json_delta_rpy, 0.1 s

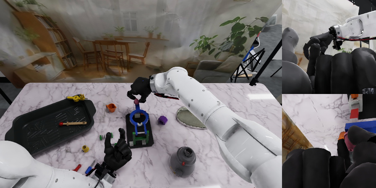R 582 7 136, -20 17 -97, -68 -74 1, 15, tips -10 -136 183, -1 -165 193, -24 -135 99, -2 -129 88, 10 -129 84. L 396 89 155, 68 30 67, 46 -89 -7, 31, tips -17 135 199, -3 170 190, -23 135 90, -9 132 79, 7 126 76. Camera 96 -11 705, 68 0 -73, 0 -100 1

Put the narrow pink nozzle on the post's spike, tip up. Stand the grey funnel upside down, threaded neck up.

{"right": {"position": {"x": -0.1, "y": 0.5, "z": 0.0}, "grip": 0.07}, "left": {"grip": 0.37}}
